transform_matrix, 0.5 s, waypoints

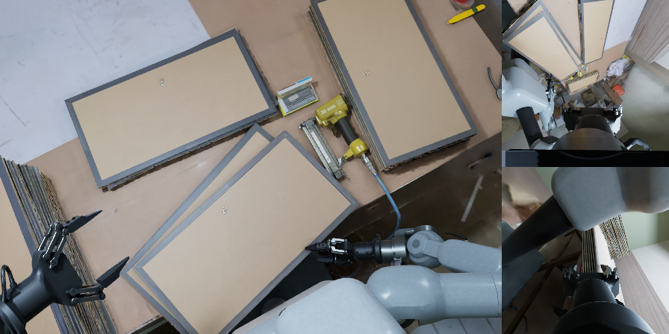R 152 -153 67, 42 83 -37, 46 15 87, 79. L 335 189 643, 27 -81 -52, 87 -2 49, 89. Camera 178 29 1363, 21 -11 -97, -47 -88 0
right matrix: -0.781 0.464 0.418 0.152 0.535 0.153 0.831 -0.153 0.322 0.872 -0.368 0.067; gripper: 0.079
left matrix: 0.407 0.872 0.272 0.335 0.586 -0.020 -0.810 0.189 -0.701 0.489 -0.519 0.643; gripper: 0.089

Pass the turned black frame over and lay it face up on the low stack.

right matrix: -0.792 0.197 0.578 0.161 0.597 0.054 0.800 -0.143 0.127 0.979 -0.160 0.090; gripper: 0.045
left matrix: 0.406 0.873 0.271 0.335 0.585 -0.021 -0.811 0.189 -0.702 0.488 -0.519 0.643
